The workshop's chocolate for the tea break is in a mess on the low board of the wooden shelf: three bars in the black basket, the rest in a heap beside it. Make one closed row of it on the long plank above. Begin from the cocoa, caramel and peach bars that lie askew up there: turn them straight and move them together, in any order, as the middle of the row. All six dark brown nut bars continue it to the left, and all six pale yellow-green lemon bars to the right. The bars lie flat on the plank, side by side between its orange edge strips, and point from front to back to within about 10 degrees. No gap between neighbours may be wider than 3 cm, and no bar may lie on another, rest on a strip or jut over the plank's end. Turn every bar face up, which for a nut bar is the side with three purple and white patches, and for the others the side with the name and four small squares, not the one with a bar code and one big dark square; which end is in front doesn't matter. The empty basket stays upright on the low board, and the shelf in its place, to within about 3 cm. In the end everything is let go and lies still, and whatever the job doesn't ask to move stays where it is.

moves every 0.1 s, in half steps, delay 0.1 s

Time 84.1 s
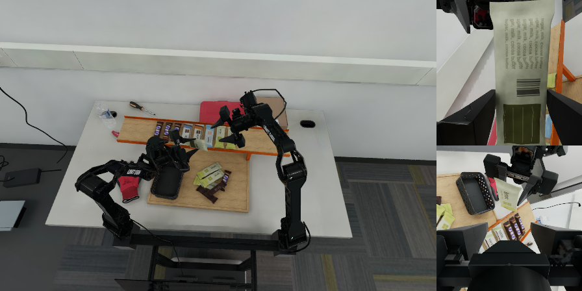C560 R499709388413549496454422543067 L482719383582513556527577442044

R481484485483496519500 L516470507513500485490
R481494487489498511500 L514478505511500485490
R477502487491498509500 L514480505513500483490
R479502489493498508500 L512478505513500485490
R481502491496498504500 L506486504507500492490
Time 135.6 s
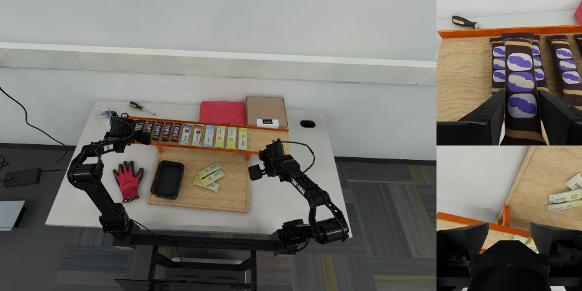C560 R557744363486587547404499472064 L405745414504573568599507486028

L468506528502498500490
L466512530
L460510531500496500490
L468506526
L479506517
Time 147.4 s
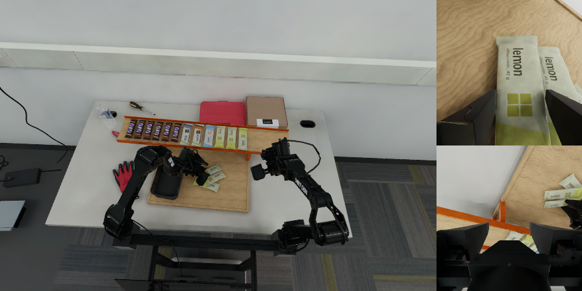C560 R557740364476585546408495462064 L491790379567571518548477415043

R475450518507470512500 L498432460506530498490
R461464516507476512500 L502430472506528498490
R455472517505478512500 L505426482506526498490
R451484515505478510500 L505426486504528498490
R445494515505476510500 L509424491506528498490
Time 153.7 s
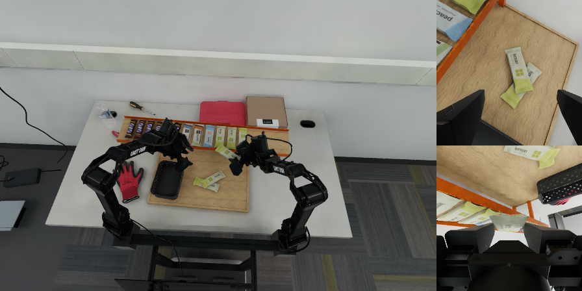C560 R522745382434559547435488425044 L470742375554583512538489408064

R555494551504542496490 L430496496499464512500
R555498553504542496490 L430500496499464512500
R555500553504540498490 L432498496501464512500
R555504553504542498490 L430500496499462514500
R557508553504542498490 L430498496499462512500
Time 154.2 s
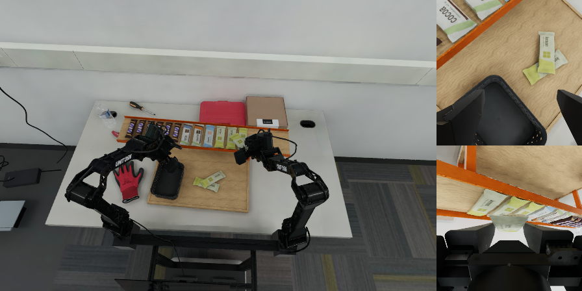C560 R536745395457559569413492452044 L453741375538588528565496424064

R555512551504540496490 L432502496499464512500
R549514545504536498490 L442504498501468512500
R534510532502526498490 L462504496500478508500
R523514523502522498490 L474504498500482508500
R521518523502522498490 L480506499498482506500
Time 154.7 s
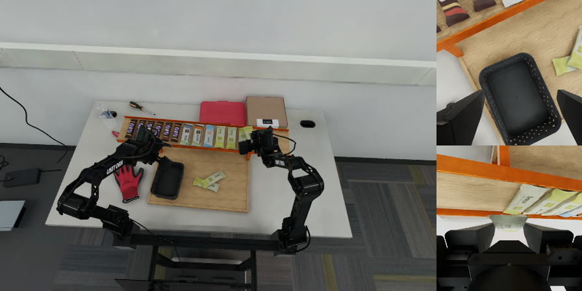C560 R547748406481558579402496479044 L440741374521591535583503444064

R521520519502520498490 L482506501500482506500
R519514517502518500490 L486508497500484504500
R511508509502510500490 L490504499500490504500
R506508508502512500490 L496502500
R504512504500514500490
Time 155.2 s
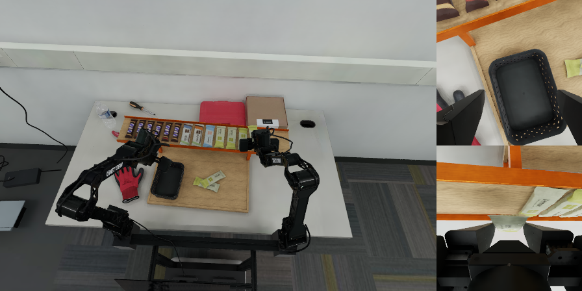C560 R551751409493557582400497493044 L436742374513592538589506455064

R504514502500514498490
R504512502502512498490
R504512504502512500490
R504510504502512500490
R504508504500510500490
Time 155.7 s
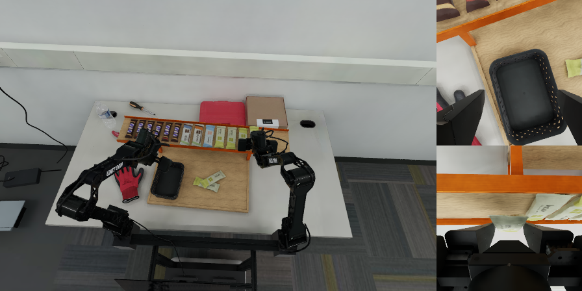C560 R552755410502556583400498504044 L436742374512592538589507455064

hold
hold
hold
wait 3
R500512500
R498522500
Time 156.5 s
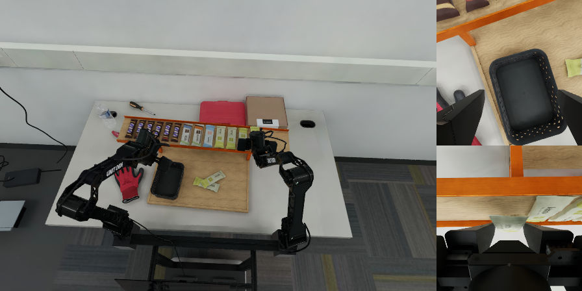C560 R552755410505556583400499507044 L436742374512592538589507455064

R500526500
R500522500
R500516500
R500510500
R500506500
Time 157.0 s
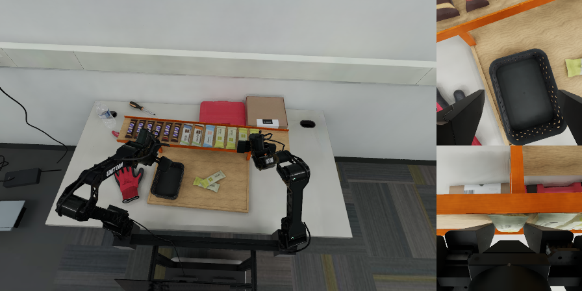C560 R553761410505556583400499507044 L436742374512592537589507455064

hold
R500502500500500500514
R502502500500500500510
R500500500500500500507
hold
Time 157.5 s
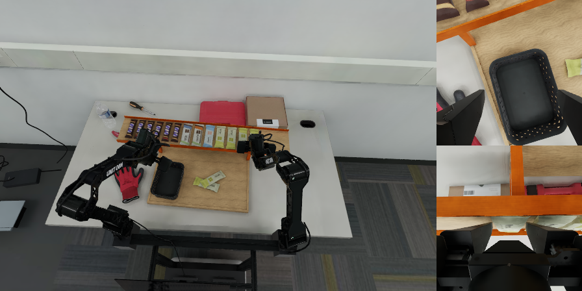C560 R553761410505556583400499507053 L436742374512592538589507455064

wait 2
R500484500
R500468500
R491456487490510505500
R482454475479520509500
R465472458477524511512
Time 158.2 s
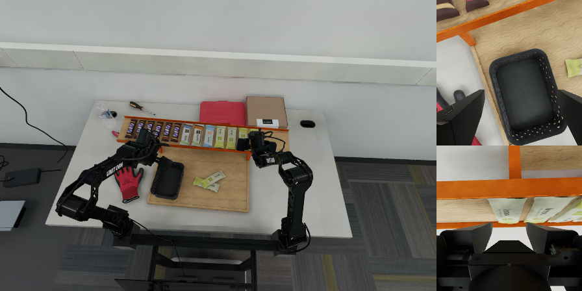C560 R551755409508559580401497511053 L436742374512592538589507455064

R457496449479522511512
R459504452483518509508
R457506455482518507500
R453514451480520507500
R453514455483518509500
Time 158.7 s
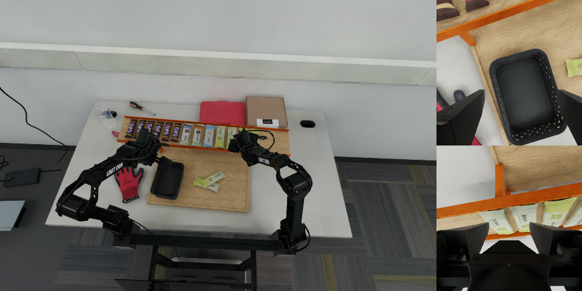C560 R541754397516573566405494530064 L436742374512592538589507455064

R455518457483518509500
R451518457481520509500
R454518461482518507500
R452518463482518507500
R446524463481520509500
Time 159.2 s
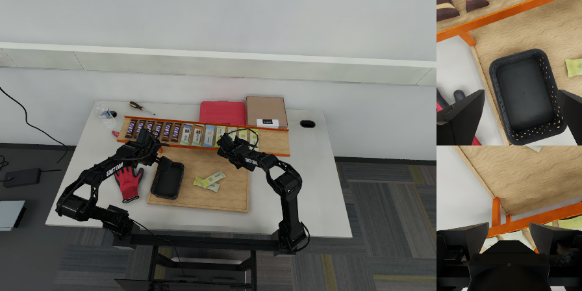C560 R530758386521583551412494546064 L436742374512592538589507455064

R448522465483518509500
R450524469483518509500
R446528469480518507500
R446526471482518507500
R444528475483518509500
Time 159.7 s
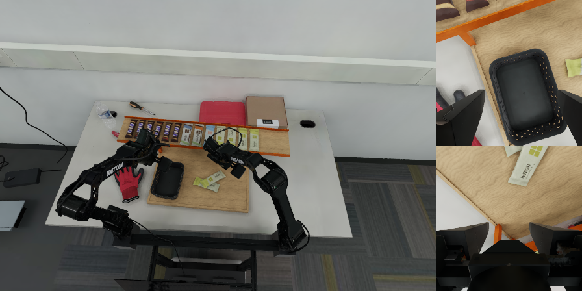C560 R517765378522592534421497561064 L436742374512592538589507455064

R443532481481520509500
R447530481482518507500
R453530487484516507500
R462530494486514507500
R466526496486514507500
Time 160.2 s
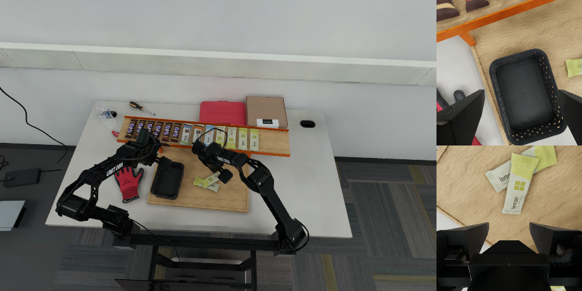C560 R504773373521596517431502572064 L436742374512592538589507455064

R472522496488512505500
R482514497492508502500
R490514499492506504500
R490514501492508504500
R492514500492508504500
